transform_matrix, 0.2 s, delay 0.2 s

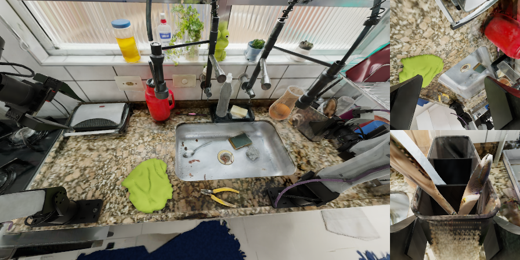R 277 -610 106, 99 -1 -10, -2 -100 -7, 64. L 235 349 251, 39 -17 -90, 80 -42 43, 87. Camera -83 0 561, 60 -7 -79, -7 -100 3
right matrix: 0.104 -0.020 0.994 0.277 -0.071 -0.997 -0.013 -0.610 0.992 -0.069 -0.105 0.106; gripper: 0.064
left matrix: 0.452 0.800 0.394 0.235 0.891 -0.421 -0.169 0.349 0.030 0.428 -0.903 0.251; gripper: 0.087

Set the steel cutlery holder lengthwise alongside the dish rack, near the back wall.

right matrix: 0.063 -0.126 0.990 0.306 -0.011 -0.992 -0.126 -0.649 0.998 -0.003 -0.064 0.121; gripper: 0.023
left matrix: 0.452 0.800 0.395 0.235 0.891 -0.421 -0.169 0.350 0.031 0.428 -0.903 0.251
